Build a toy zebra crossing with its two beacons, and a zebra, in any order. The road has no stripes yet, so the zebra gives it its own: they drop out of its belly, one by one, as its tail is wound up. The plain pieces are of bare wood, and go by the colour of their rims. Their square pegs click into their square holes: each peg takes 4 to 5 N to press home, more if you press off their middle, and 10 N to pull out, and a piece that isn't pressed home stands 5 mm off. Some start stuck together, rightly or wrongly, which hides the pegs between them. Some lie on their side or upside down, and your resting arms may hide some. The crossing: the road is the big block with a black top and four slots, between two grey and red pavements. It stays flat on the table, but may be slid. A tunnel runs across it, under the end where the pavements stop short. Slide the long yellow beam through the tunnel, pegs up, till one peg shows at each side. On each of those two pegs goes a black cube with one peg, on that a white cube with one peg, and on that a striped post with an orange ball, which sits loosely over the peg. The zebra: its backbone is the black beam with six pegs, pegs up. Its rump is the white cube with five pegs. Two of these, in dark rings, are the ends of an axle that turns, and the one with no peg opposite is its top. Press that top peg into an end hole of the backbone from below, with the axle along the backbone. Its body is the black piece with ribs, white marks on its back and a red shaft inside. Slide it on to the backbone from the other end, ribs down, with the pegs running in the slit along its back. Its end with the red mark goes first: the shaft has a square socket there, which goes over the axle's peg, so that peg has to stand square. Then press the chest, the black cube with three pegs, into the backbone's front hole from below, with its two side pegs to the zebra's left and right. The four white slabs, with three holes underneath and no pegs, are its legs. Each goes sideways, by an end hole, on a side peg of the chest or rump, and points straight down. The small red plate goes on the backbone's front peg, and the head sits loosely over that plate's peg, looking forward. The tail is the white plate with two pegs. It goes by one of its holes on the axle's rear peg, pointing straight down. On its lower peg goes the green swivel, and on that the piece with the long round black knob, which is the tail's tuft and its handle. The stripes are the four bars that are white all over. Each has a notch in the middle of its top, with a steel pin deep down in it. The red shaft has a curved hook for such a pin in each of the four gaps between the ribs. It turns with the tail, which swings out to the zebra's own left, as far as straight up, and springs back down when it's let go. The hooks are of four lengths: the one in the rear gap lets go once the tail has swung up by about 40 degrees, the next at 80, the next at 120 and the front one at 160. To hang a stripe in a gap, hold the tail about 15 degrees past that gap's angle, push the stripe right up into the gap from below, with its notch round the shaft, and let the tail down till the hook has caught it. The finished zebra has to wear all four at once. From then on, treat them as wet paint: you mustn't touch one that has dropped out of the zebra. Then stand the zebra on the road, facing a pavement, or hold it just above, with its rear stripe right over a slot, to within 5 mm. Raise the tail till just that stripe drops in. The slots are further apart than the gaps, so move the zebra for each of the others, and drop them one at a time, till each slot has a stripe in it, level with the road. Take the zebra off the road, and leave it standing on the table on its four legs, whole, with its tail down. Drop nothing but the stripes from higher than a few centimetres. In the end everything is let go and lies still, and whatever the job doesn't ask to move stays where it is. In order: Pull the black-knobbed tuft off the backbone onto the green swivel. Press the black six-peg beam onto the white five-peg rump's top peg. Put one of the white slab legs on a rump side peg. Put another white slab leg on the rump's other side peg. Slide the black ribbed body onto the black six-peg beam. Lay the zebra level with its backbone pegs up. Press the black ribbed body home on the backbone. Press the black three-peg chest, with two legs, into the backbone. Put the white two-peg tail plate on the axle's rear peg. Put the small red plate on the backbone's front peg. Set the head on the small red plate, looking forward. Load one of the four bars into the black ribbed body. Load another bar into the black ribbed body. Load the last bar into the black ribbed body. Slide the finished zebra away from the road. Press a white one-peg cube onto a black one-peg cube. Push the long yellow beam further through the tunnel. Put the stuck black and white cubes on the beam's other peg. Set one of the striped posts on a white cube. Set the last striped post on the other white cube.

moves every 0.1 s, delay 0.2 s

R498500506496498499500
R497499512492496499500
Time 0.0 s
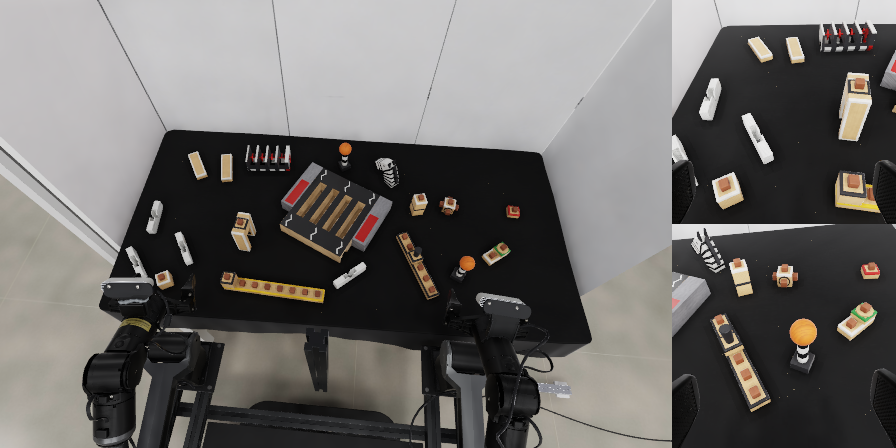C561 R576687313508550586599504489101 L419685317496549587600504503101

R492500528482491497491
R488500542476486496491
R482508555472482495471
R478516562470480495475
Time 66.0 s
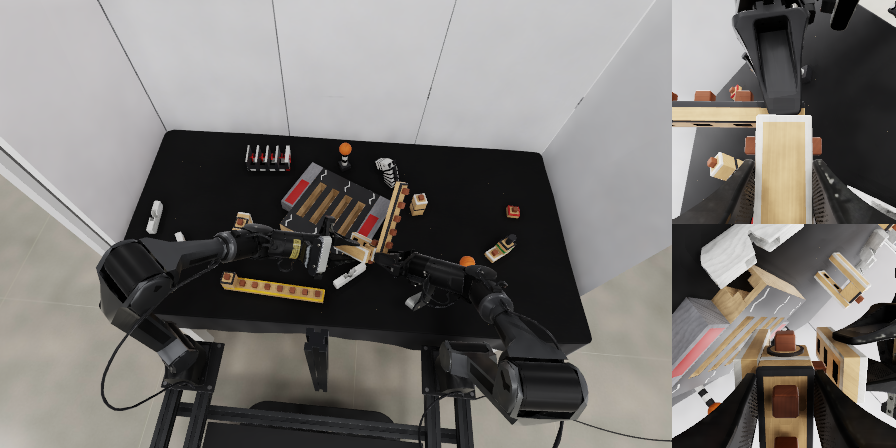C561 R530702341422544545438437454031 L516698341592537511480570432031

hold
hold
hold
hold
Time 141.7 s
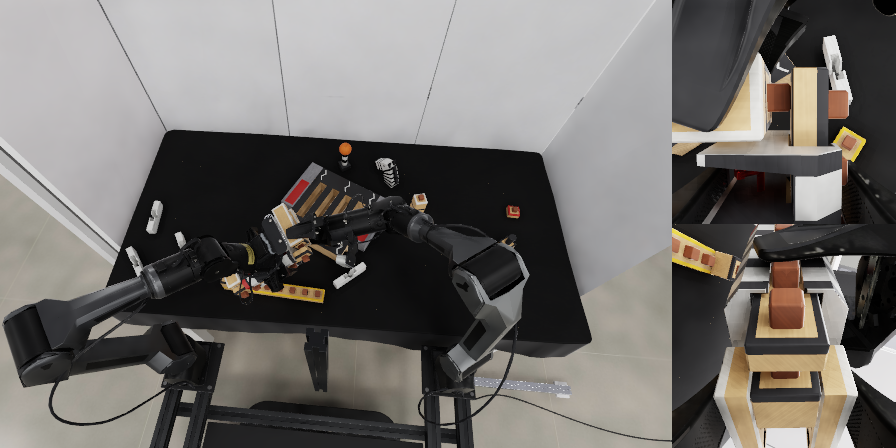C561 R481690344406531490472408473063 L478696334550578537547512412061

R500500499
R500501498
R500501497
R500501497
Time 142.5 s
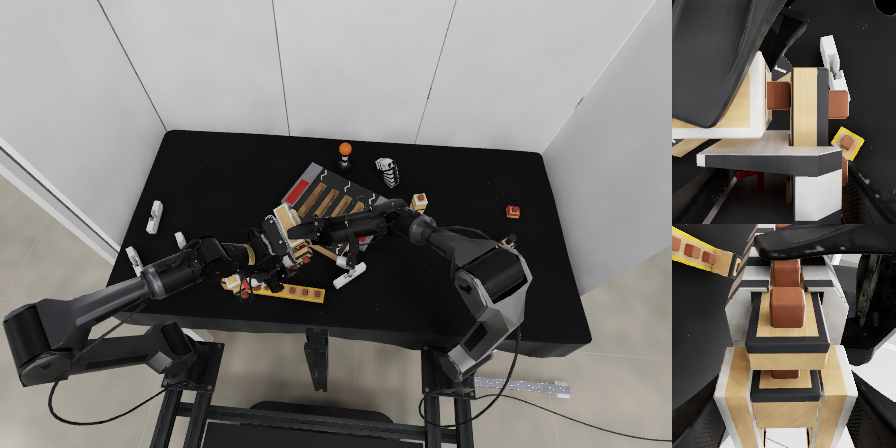C561 R481690344405531492472408473063 L478696334550579537546512412061

R498502496
R498501497
R498501497
R498501497
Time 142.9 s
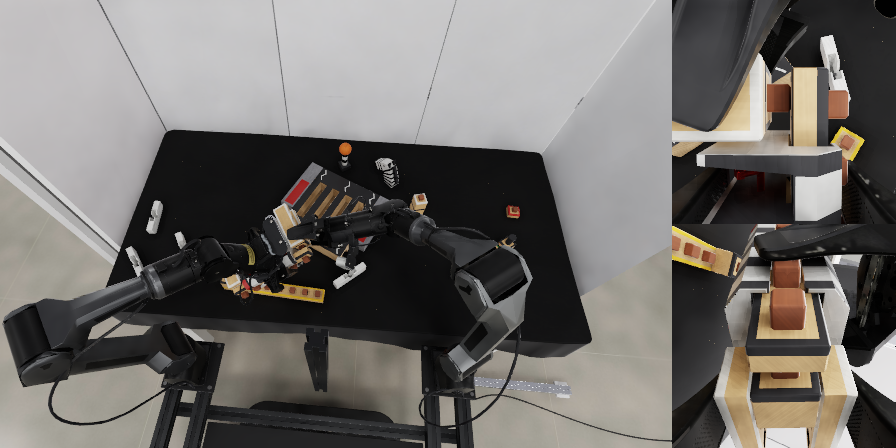C561 R481690344405531492472408473063 L478696334550579537546512412061

R499501497
R499501497
R500501498
R500501498
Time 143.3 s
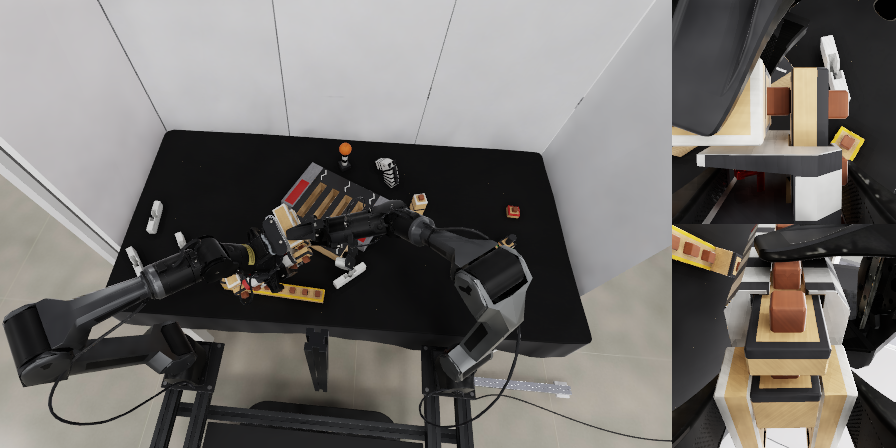C561 R481690344405531493472408472063 L478696334550579537546512412061

hold
hold
hold
hold
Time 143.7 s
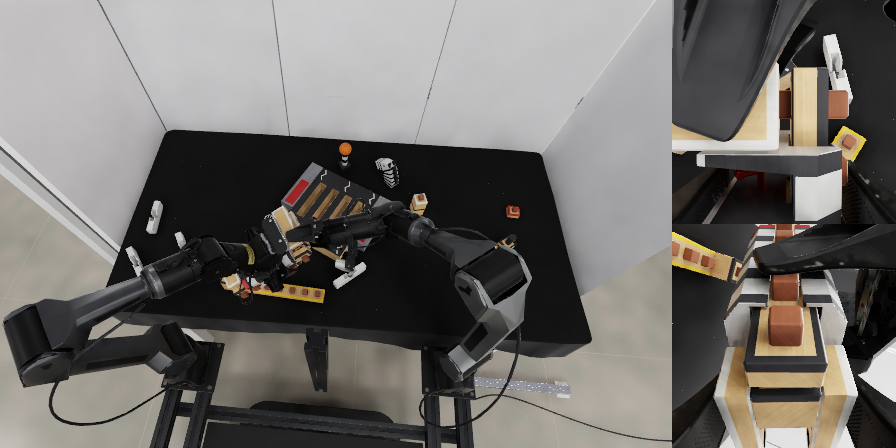C561 R480690343405531491473408472063 L478697334549579537547512412061

R500500500 L500499500
R500500498
R501502495499499500490 L499498502501499500490
R501503491499498499490 L498497504
R501504488 L498496505501497499490
R501505486499497499490 L497496507501497499490
R501505486499497499490 L497496507501496499490
R500505486 L496495507501495499490
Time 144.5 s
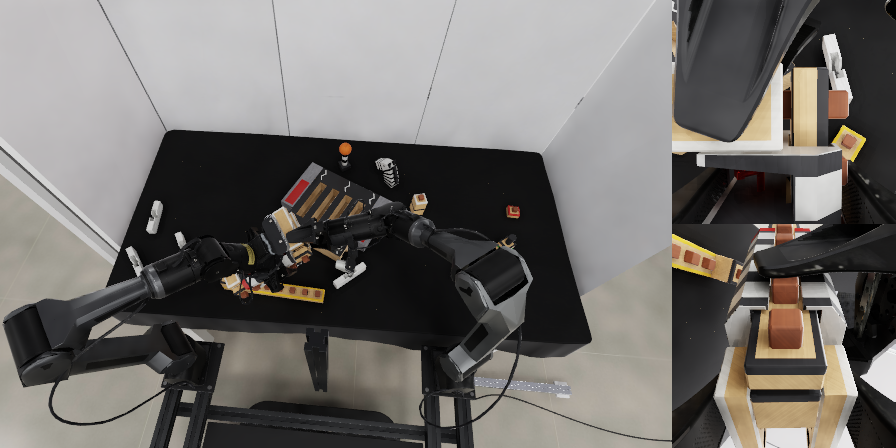C561 R481690342405531491472408472063 L478697334549579537547512412061

R500504487 L497495507501496498490
R500504487500497500490 L497496507500496498490
R499504487501495500490 L497495507500497498490
R499504487501494499490 L497495507
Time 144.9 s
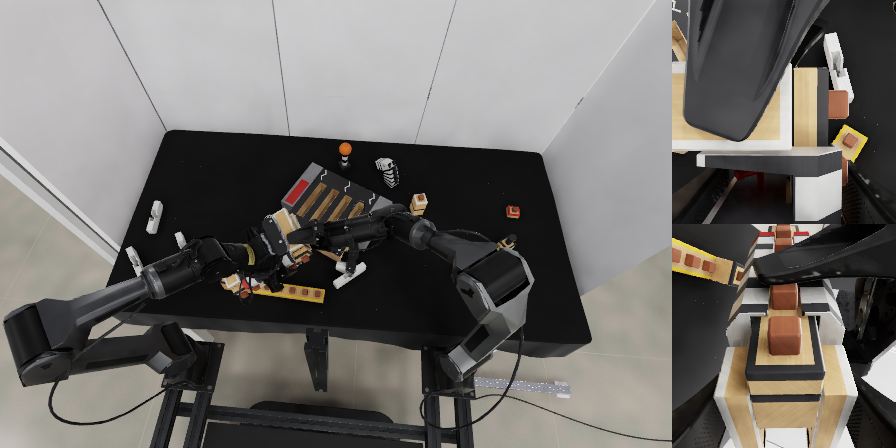C561 R481690342405531492472408474063 L478697334549579537546513412061

R500504487500494499490 L497496507500498498490
R500504486499493498490 L498496506501498499490
R500504486498494498490 L498496505501497499490
R500505486498494498490 L498497505501496499490
